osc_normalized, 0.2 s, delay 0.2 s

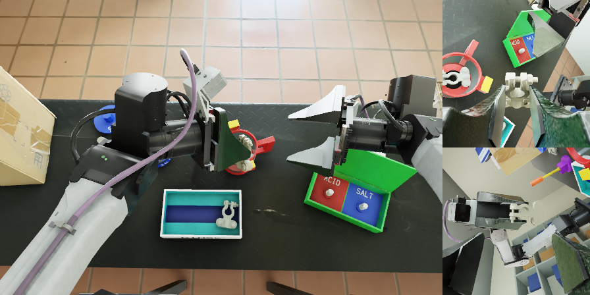R 317 -102 226, 24 94 -26, -53 -10 -84, 86. L 297 0 221, 32 -87 -37, -66 -48 58, 29. Camera 102 30 702, 38 1 -93, 1 -100 0

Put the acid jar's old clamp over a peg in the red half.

[0.005, -0.004, -0.002, -0.002, -0.002, -0.006, -0.96, 0.028, -0.048, -0.057, -0.094, -0.036, -0.047, 1.00]
